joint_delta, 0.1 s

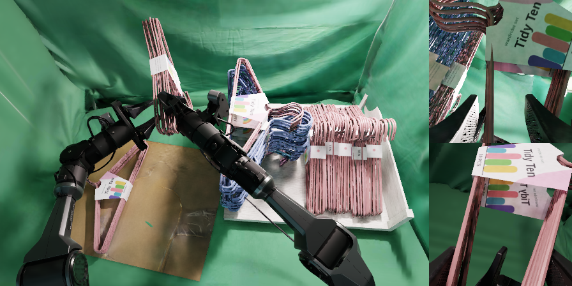R joints 47 123 -127 -28 12 104, 449 168 392, 72 69 -5, 9 -17 -98, 69. L joints 10 94 -78 -91 56 -11, 457 222 361, 72 -69 -6, 32 26 91, 40. Camera 2 3 910, 54 8 -84, 3 -100 -8

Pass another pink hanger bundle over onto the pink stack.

R500499499503500499459 L448523465514452459500
